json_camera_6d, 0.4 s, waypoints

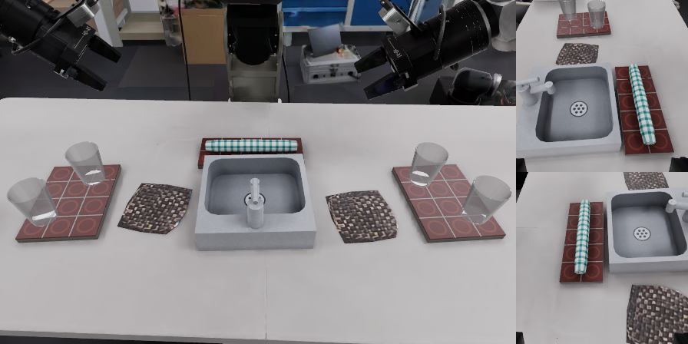R -296 -198 665, 75 44 50, 0 75 -66, 88. L 203 -174 637, -85 36 37, 3 -68 73, 88. Camera 600, 0 -72 -69
{"right": {"position": [-0.296, -0.198, 0.665], "rotation": [0.666, -0.495, -0.558, -0.001, 0.747, -0.664], "gripper": 0.088}, "left": {"position": [0.203, -0.174, 0.637], "rotation": [-0.518, -0.637, -0.571, 0.030, -0.681, 0.732], "gripper": 0.088}}

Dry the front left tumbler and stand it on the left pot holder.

{"right": {"position": [-0.296, -0.198, 0.665], "rotation": [0.666, -0.495, -0.558, -0.001, 0.747, -0.664], "gripper": 0.088}, "left": {"position": [0.216, -0.153, 0.628], "rotation": [-0.411, -0.647, -0.642, -0.145, -0.649, 0.747], "gripper": 0.088}}
